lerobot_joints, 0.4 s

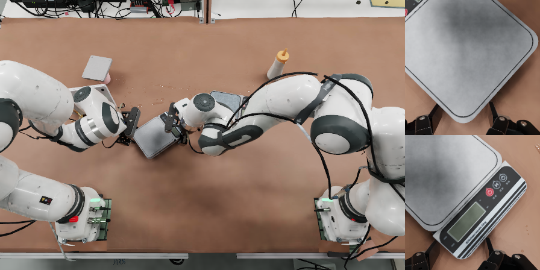R joints 48 44 16 -103 -14 162 -10, 309 128 11, 6 30 -95, 99 -16 1, 65. L joints -17 6 -17 -162 -58 168 123, 301 340 14, -5 -24 -97, -98 19 0, 65. Camera -90 33 1036, 36 0 -93, 0 -100 0
{"right_j1.pos": 48.2, "right_j2.pos": 44.1, "right_j3.pos": 15.6, "right_j4.pos": -102.7, "right_j5.pos": -13.8, "right_j6.pos": 162.1, "right_j7.pos": -9.6, "right_grip.pos": 76, "left_j1.pos": -17.1, "left_j2.pos": 6.3, "left_j3.pos": -16.9, "left_j4.pos": -161.8, "left_j5.pos": -57.7, "left_j6.pos": 167.6, "left_j7.pos": 123.4, "left_grip.pos": 76}

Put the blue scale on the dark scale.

{"right_j1.pos": 48.0, "right_j2.pos": 43.9, "right_j3.pos": 15.7, "right_j4.pos": -103.1, "right_j5.pos": -13.7, "right_j6.pos": 162.2, "right_j7.pos": -9.7, "right_grip.pos": 76, "left_j1.pos": -17.2, "left_j2.pos": 5.5, "left_j3.pos": -16.9, "left_j4.pos": -162.2, "left_j5.pos": -57.5, "left_j6.pos": 167.3, "left_j7.pos": 123.1, "left_grip.pos": 77}
